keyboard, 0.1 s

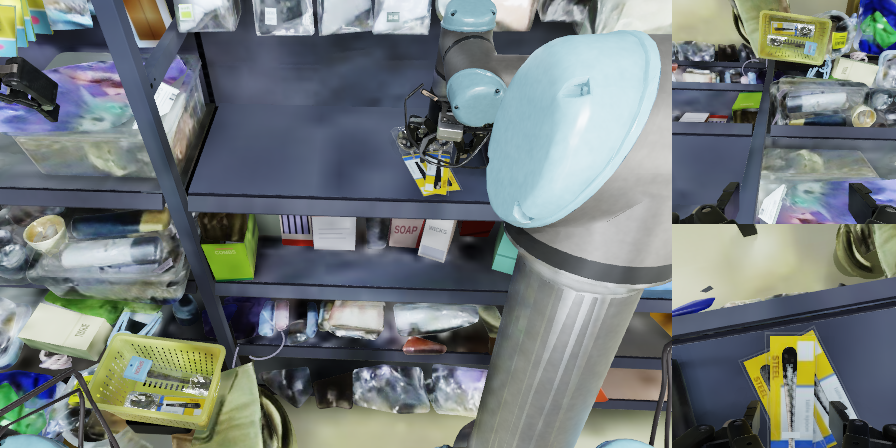R 207 612 721, 4 99 13, -98 1 21, 60. L -387 342 486, 0 87 48, -100 0 1, 87. Camera 958, 0 75 67, 100 0 0

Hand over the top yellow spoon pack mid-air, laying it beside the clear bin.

R> f3
